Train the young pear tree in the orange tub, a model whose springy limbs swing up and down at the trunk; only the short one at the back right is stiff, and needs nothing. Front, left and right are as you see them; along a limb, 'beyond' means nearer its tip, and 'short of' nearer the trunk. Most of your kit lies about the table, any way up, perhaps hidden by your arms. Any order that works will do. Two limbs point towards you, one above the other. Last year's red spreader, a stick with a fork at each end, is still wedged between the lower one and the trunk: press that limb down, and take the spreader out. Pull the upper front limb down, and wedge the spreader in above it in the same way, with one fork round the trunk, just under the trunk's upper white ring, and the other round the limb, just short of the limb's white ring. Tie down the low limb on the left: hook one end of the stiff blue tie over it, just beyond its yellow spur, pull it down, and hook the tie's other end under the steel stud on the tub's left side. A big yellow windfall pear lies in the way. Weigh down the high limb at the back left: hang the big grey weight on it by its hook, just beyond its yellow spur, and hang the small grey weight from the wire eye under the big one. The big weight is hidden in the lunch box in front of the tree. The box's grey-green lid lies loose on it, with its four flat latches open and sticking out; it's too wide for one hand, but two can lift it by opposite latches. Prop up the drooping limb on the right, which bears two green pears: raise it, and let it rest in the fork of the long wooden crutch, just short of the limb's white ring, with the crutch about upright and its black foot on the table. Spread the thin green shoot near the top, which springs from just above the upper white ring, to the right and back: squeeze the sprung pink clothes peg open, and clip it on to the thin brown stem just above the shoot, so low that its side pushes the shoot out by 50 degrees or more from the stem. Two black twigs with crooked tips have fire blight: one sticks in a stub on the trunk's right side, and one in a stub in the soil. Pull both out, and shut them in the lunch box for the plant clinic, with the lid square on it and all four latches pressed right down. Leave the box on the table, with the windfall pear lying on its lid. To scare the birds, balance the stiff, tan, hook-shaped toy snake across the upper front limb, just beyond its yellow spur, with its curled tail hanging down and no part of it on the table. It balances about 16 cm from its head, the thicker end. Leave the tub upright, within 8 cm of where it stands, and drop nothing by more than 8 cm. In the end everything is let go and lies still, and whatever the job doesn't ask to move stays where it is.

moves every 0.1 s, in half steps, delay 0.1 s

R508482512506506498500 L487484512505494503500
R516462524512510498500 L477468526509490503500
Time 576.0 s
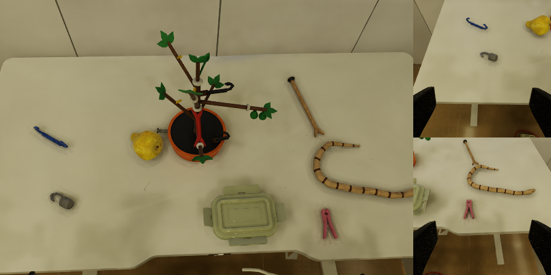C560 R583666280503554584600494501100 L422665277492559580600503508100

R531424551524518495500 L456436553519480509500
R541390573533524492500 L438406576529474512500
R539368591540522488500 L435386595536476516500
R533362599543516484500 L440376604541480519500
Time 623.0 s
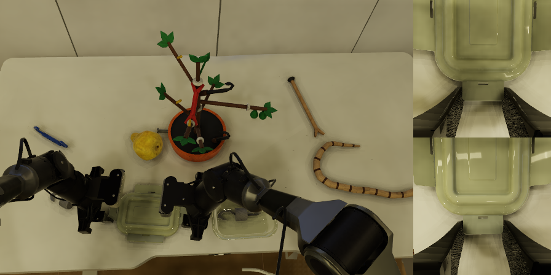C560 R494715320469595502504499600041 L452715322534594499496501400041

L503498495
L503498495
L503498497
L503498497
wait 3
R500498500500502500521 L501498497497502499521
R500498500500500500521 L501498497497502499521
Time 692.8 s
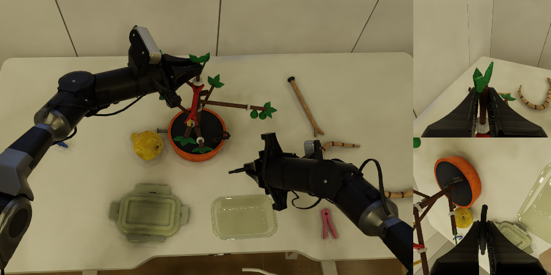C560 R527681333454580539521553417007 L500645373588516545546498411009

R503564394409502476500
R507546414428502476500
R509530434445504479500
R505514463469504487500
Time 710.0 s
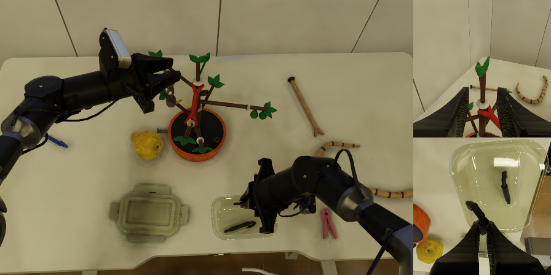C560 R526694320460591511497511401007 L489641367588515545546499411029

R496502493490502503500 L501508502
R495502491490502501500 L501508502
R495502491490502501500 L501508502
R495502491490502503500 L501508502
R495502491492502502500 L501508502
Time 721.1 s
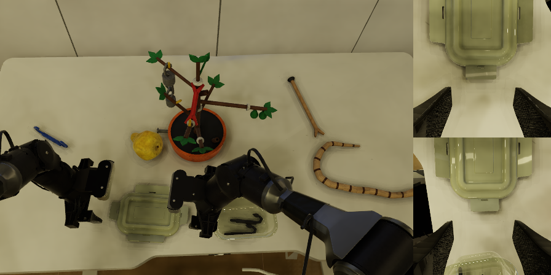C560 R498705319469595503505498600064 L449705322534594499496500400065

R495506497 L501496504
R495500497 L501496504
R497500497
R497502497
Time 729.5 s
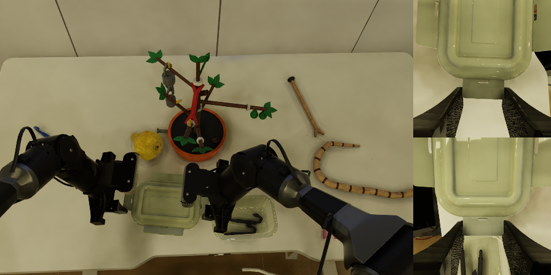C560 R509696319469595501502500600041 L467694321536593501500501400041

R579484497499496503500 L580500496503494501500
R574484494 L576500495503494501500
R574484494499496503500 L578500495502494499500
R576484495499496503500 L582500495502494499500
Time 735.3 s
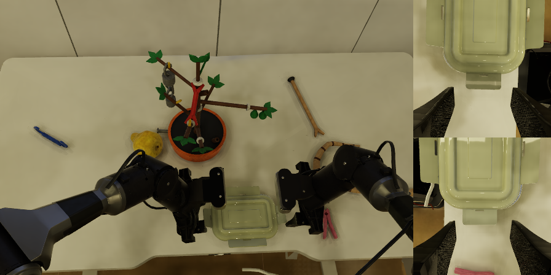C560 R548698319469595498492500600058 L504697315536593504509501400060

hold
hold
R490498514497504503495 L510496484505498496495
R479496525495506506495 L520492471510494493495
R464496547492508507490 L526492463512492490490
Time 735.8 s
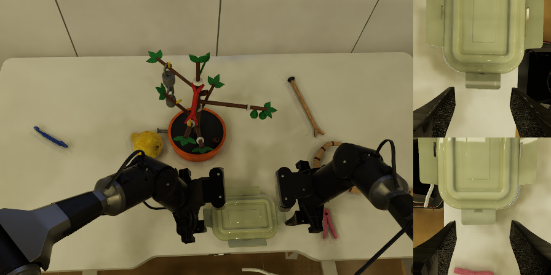C560 R548697321469595498493500600055 L504697314537593505510502401055

R454498560490508507490 L529496459514492490490
R448498562488508508490 L527498464512494490490
R437498555488508510490 L528498462512492490490
R428498545488506510490 L531496459513492488490
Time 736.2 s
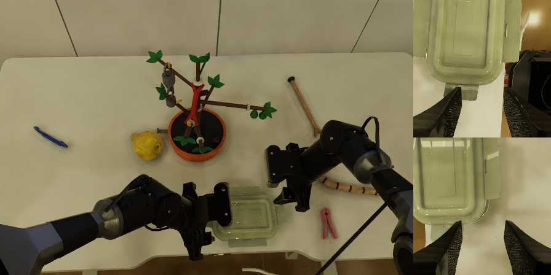C560 R541696331466594495497505600041 L509696307541590512514507401040

R440500529490506507490 L525498467511494488490
R432500511495504506490 L529502472510494491490
R422500497499504504490 L535508472508494491490
R437500494501502504490 L527506479506494494490
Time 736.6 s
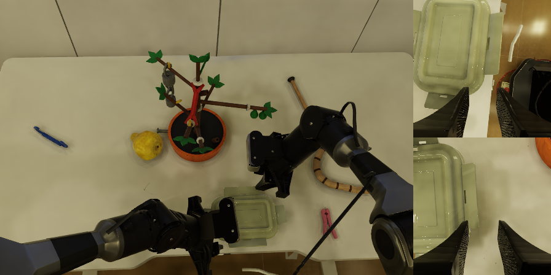C560 R531696334465593491498508600028 L514696302545588518518511402025

R449502497501504504490 L531508478506496494490
R461502502501504504490 L534508475508496493490
R475502501501502502490 L556506485506496494491
R485502500501500502491 L575502498503498497493
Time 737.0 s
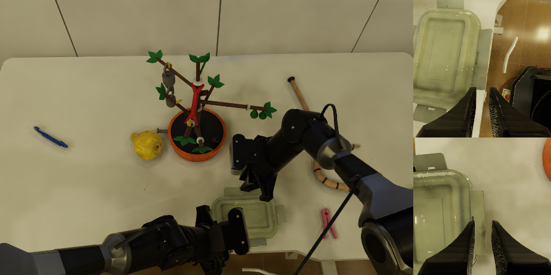C560 R525696332465593491498509600016 L518696299547586522520513403012

R492502500503498501493 L563500506
R495504504503500501495 L548500506
R495504504 L535504506
R495502504 L525506505
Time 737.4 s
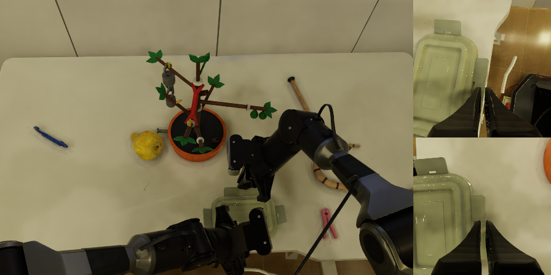C560 R524696332465593491497509600004 L527695300548585523521514403004

R495504504 L511506503
R494510502 L505512496
R492516502501502504500 L502518493
R492526502 L503528495
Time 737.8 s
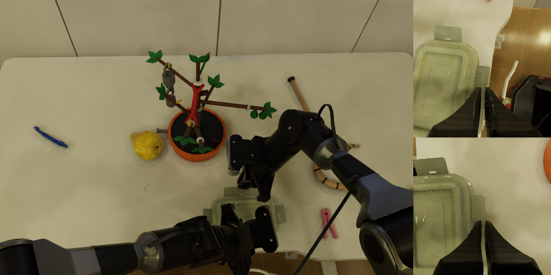C560 R524697332465593491497509600003 L529696301547585523521514403004

R494536502 L501536497
R494538502 L501540497
R495538504 L501540497501500497500
R496534501 L502536499
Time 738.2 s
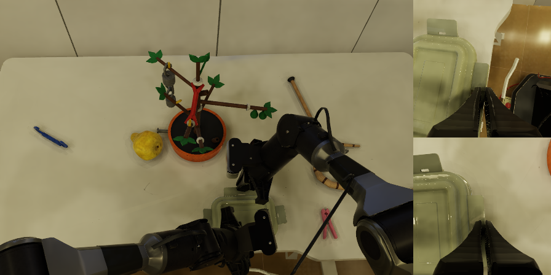C560 R524701332464593491498509600003 L529700300547585522521514403004

R496532499 L501534502
R494526495 L501530504
R496522493 L500528506
R495514485503502503500 L498520515
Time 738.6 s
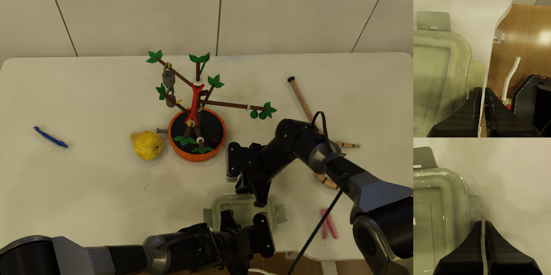C560 R524705332464593491498509600003 L530704301548585523521514403004

R497508478 L499514523
R497504476 L499508523
R495502476 L502504520
R497506476498496501500 L502502518
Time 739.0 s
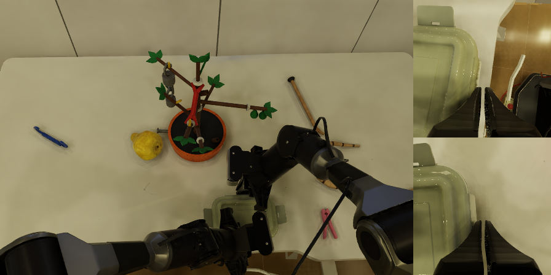C560 R524705332463593495500505600003 L529705302547585522520514403004

R497512478493494498500 L501502516
R497512476493494498500 L501502516
R497512476493496498500 L501502516
R498512482491496499500 L502496508
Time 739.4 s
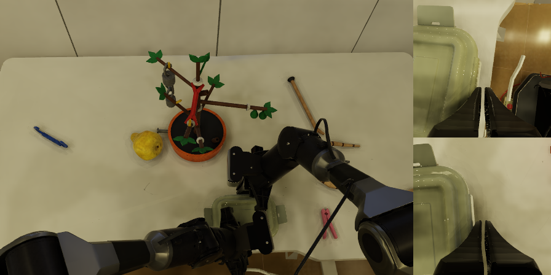C560 R524705332463593496500504600003 L529706302547585521520514403004

R501510489491498499500 L504492501503498497500
R499510498491498499500 L505492490
R499510509491500499500 L507492481
R499508511494500500500 L506492479
R500506513 L506496477
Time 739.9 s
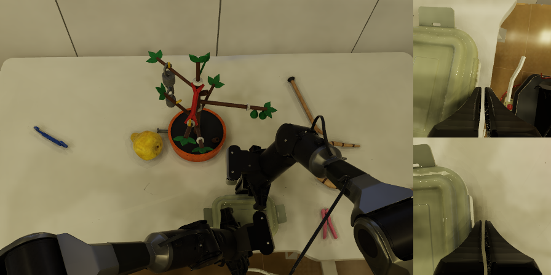C560 R524706332464593492499508600003 L530705301547585523522514403004

R502488512 L503486482
R503472510503500501500 L503476489
R504452505 L501454491
R505438503 L501440489
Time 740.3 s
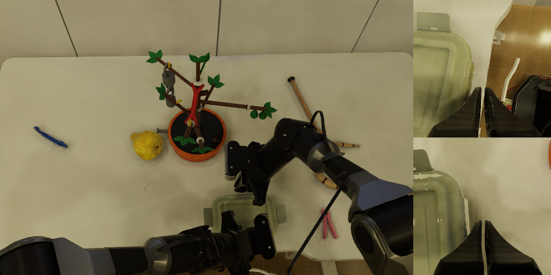C560 R523704333464593492498508600003 L530703300547585523522515403004

R504442505 L503442491
R503454503 L505452490
R503478501 L502480493
R501496497499498498500 L501498496498500501500
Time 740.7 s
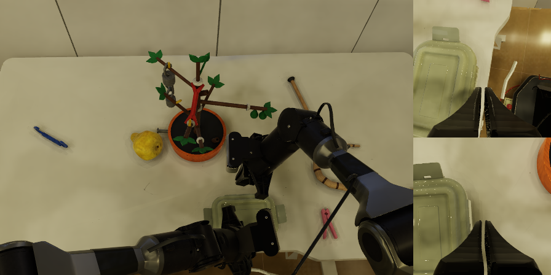C560 R523696334463593492498508600003 L530694300547585524521515404004

R499504498 L499506498
L500506500
L502504499
L502504499
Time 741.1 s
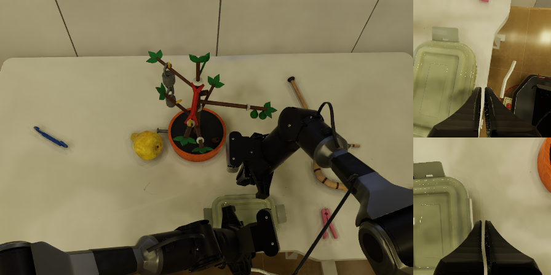C560 R524696334464593492498508600003 L530694299547585523521515403004

L502504499
L502504499
L502504499
L502504499
L502504499
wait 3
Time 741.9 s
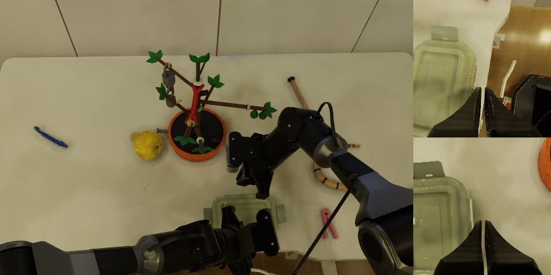C560 R524696334464593492498508600003 L529695299547585523521515403004

hold
R519496500 L485496498
R538494501 L470492499501500496500
R563496495 L444492501
R584496488 L425492507
R579498486 L431494507
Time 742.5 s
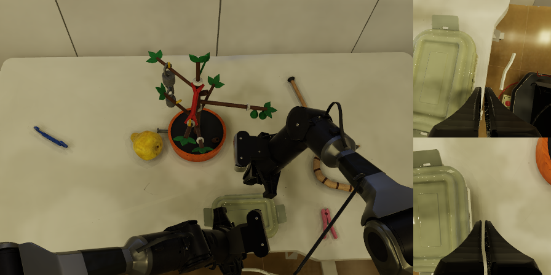C560 R531696334464593493499507600003 L522695299548585523521514403004

R568500469505496496500 L448500514497504505500
R560502450511494495500 L462504525493506511500
R555502433515492493500 L467504527489510512500
R553504429517492493500 L468502527487510512500
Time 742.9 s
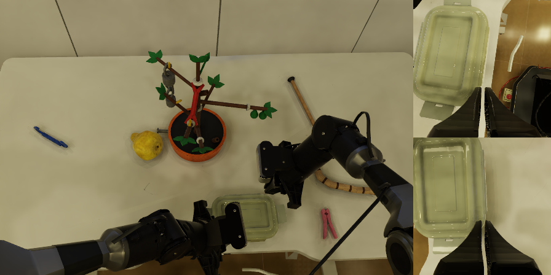C560 R541696326466594494496505600003 L515695303545587520519512403004

R537502451513496494500 L478504515490508509500
R527502466509496495500 L472504530486510515500
R521500475508498498500 L464506547483512518500
R517500482506498498500 L469504541484512515500
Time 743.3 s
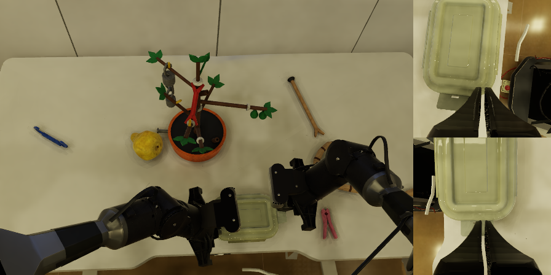C560 R545696319469595497493501600003 L511695308541590513515507401004

R511502488 L472504530487510512500
R503504495499498498500 L479504519488510510500
R503510497498500501500 L484510509492506507500
R504516499499502503500 L490518501495504506500
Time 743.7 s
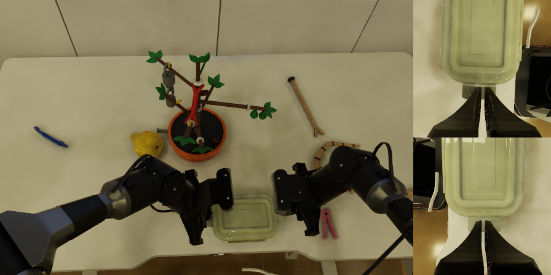C560 R546696317469595498492500600003 L507696315536593505510502400004

R504528499 L492528496
R504536499 L496536495
R504538499 L494540495
R504536501 L494538495
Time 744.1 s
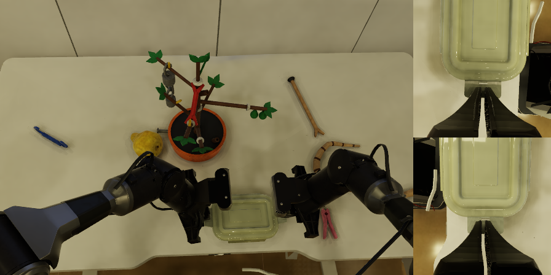C560 R547701317469595497492500600003 L506700315535594504510501400004

R504532499 L494532495
R504528499 L496528495
R496528495 L507524496
R489528493 L513522496499502498500
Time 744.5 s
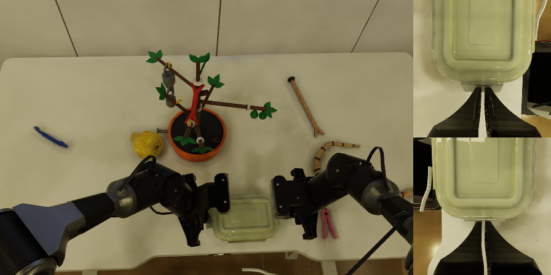C560 R547703318468595499492499600003 L506704315535594504509501400004

R487532492 L516518497
R486534490495504497500 L518512498499500498500
R486534488495504497500 L520508498
R487536485493504498500 L523502499
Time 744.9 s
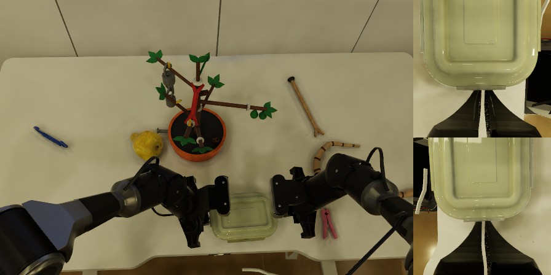C560 R546703319468595501493497600003 L506707315533594503509499400004

R490534482493500498500 L521496500
R492532481491498497500 L519492500503502497500
R494532481491498497500 L519490500
R494532481491498497500 L519490500
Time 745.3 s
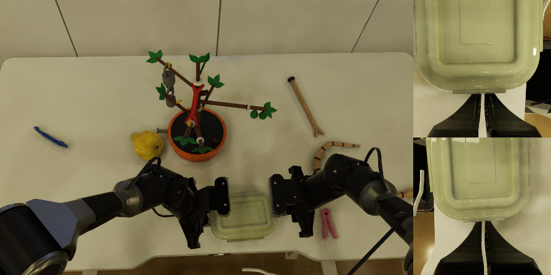C560 R545703320468595502493495600003 L506709315532595502510498400004

R499532477489500499500 L515486502505500494500
R505532475489500499500 L509482501506500494500
R518530478491500499500 L496484501506500494500
R529528478491500499500 L485486500506500494500
R531528478491498497500 L483488499505500494500
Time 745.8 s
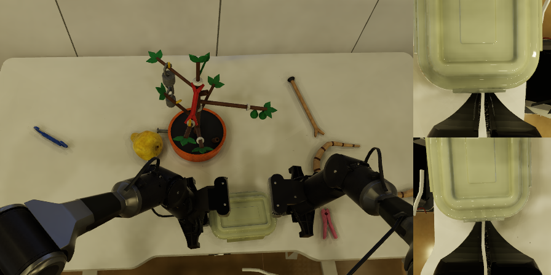C560 R546704320468595502493495600003 L506707315534594504510500400004

R531528478491498497500 L479494498
R520506490495500497500 L482486497
R511484503 L484478497499500503500
R507460502500504500500 L487458493
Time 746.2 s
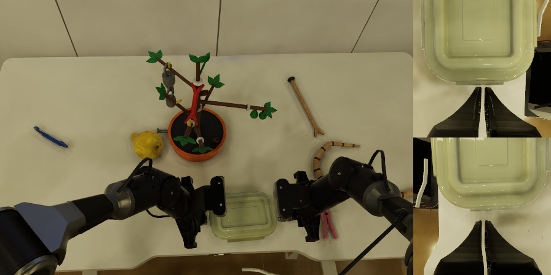C560 R549706318469595499492499600003 L505705315536593505510502400004

R506440500 L487442492
R505442496 L487444493
R505452494 L487454493
R504476492496500501500 L487480493
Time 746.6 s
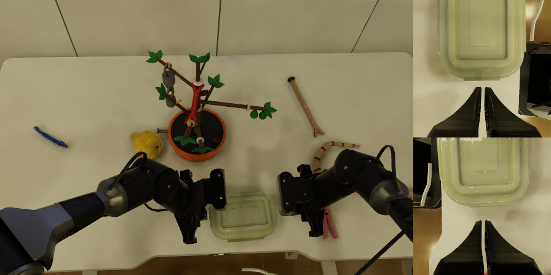C560 R549698319469595500493498600003 L504697315536593505510501400004

R502494493496496499500 L487500493497502505500
R502500493 L487506493
R503500495 L487504493
R501500496 L487504493
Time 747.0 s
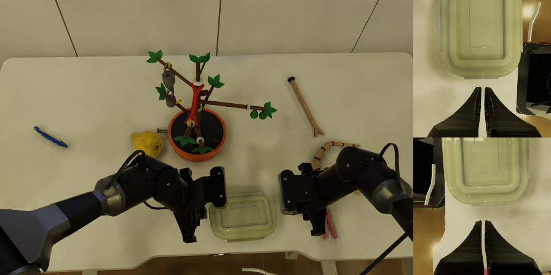C560 R550697318470595499492499600003 L504696315536593505510501400004

R501500496 L489504493
R501500496 L489504493
R501500496 L487504493
R501500496 L489504493
L487504493
L487504493
L489504493
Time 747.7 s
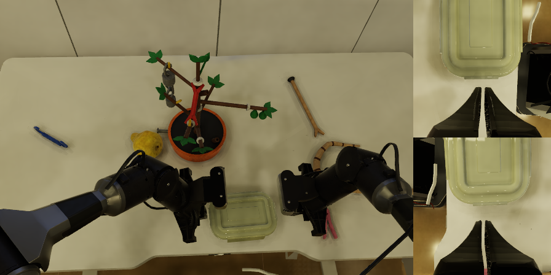C560 R550697318470595498492500600003 L504696315536593505510501400004

L489504493
L487504493
L487504493
L489504493
L489504493
L487504493
L487504493
L487504493
L489504493
L489504493
L490504495
L491504497
L491504497
L491504497
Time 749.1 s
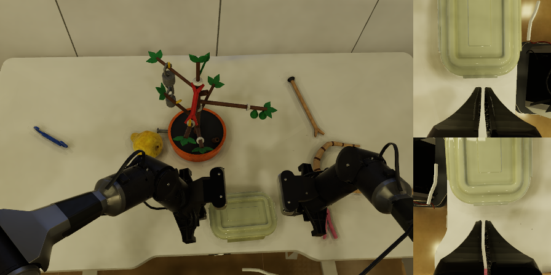C560 R550697318470595498492500600003 L504696315536593504509501400004

L491504497
R508500527501516502500 L471502486491490505500
R514502552503530503500 L451498477487478504500
R531504599504552505506 L418498467475452506500
R542506636506570506506 L395498466467430508500
R552506662508582506514 L391498473464416507517
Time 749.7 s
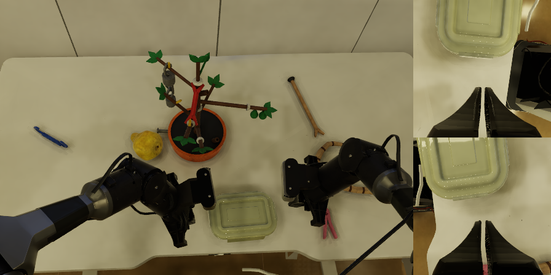C560 R553698326469595501507501600005 L496696312533594502524494403004

R558506668508586506512 L396496482464410505517
R558506668508588506518 L407494497466406504527
R558504668509588508513 L416494507467404502519
R557504664506586506517 L430494524469404501528
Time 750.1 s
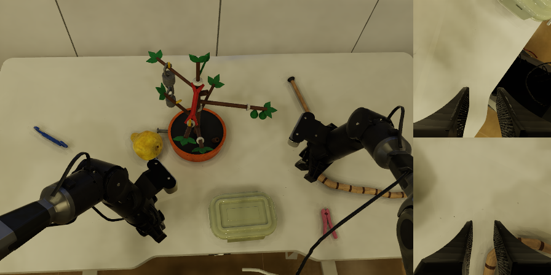C560 R562701356472594520556499583027 L477695311528596500572479434038

R559504662504584507512 L438496536468404499519
R558504660504584507507 L446494550470402497529
R557504656504584507500 L453490563472402496520
R545502618504566505500 L462490581474402496531
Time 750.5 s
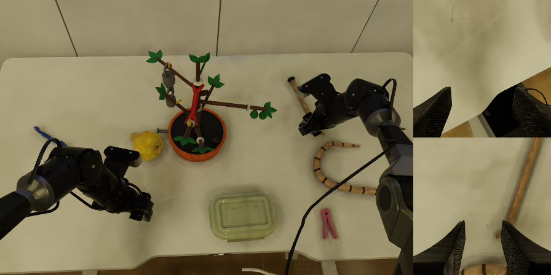C560 R570703384482593533587500549038 L467694319528596500595473484075

R534500584503548503500 L468490594475402493522
R521498542503526501500 L480490617478404490514
R512494519502512499500 L487488634479406488500
R506494506 L499486645487418485500
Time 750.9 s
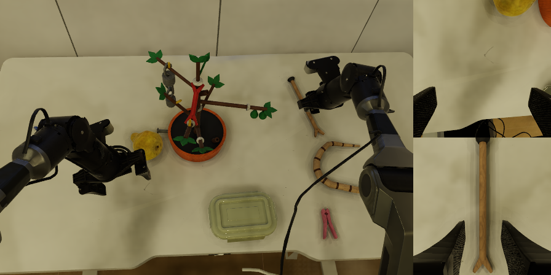C560 R574704394488593536595501531038 L462693338529595505588471537099

R504492505 L508486646491428484500
R504492505 L513488615496448487500
R504492505 L513492584499464490500
R503492503 L511496543498482494500
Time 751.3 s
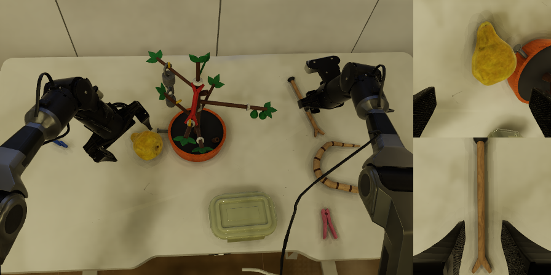C560 R574705394488593535595501531038 L463691359532594514569467564099

R503490503 L505498517499492496500
R503492503 L503500503
R503492503
R503492503
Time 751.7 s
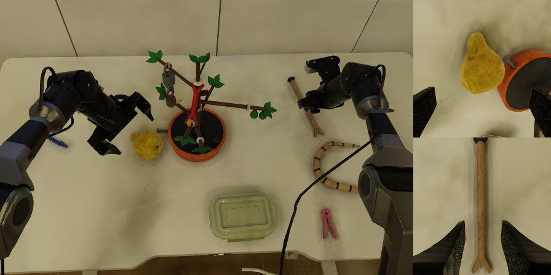C560 R574705394488593535595501531038 L464691361533593514567466566099

R503492503
R503492503
R501492504
R503492503
R501492504
R501492504
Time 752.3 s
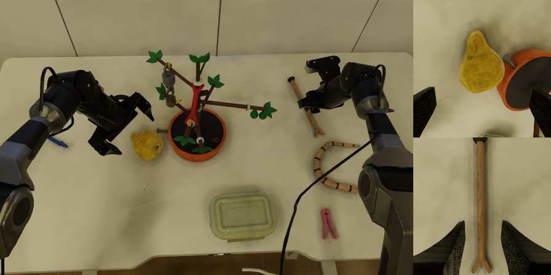C560 R575704394488593536595500531038 L464691361533593514567466566099

R501492504
R501492504
R501492504
R501492504
R501494504
R501494504
R501494502
R501494502
R503494501
R501494502
R501494502
R501494502
R501494502
R501494502
R501494502 L504512501
R501494502 L509522501500498500500
R501494502 L514544506500496500500
R501494502 L516562510500494500500
R501494502 L520572511502494499500
R501496502 L522572510
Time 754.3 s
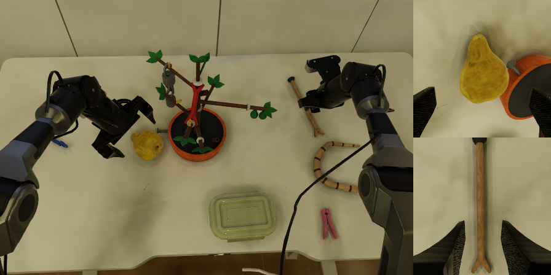C560 R575704394488593536595500531038 L465699362533593514565467569099

L521560508
L521548506
L516532505
L514522504
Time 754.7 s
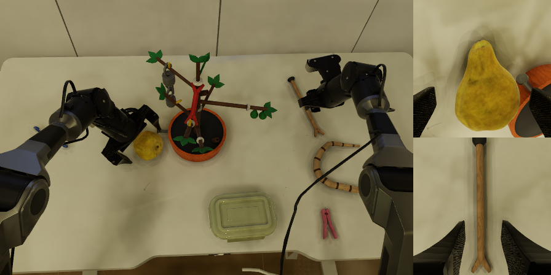C560 R575704394488592536595500531038 L467707363533593515563467570099

L507510502
L503502503502500499500
L503498503502500499463
L503500501502500499463
